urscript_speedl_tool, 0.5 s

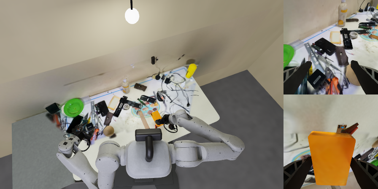R 145 1189 412, -51 83 24, -79 -34 -51, 68. L -380 1136 351, 27 58 77, 94 2 -34, 82. Camera 1313, 1 88 48, 100 -1 0

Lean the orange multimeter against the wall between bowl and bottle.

speedl(in_tool([-0.085, 0.107, -0.019, -0.62, -0.21, -0.26]), a=5) # right
rq_move(173) # right
speedl(in_tool([0.000, 0.000, 0.000, 0.00, 0.00, 0.00]), a=5) # left
rq_move(0) # left
